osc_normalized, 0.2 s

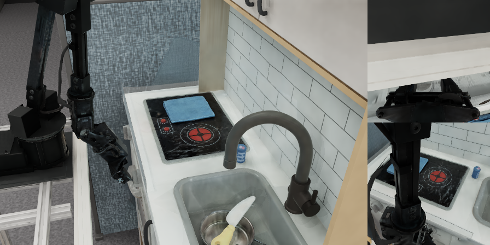R 155 -22 23, 43 17 -89, -2 98 18, 40. Camera 146 -660 553, 18 82 -54, 98 -22 0

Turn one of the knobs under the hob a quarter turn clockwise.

[0.038, 0.011, -0.024, -0.008, 0.006, 0.009, -0.63]
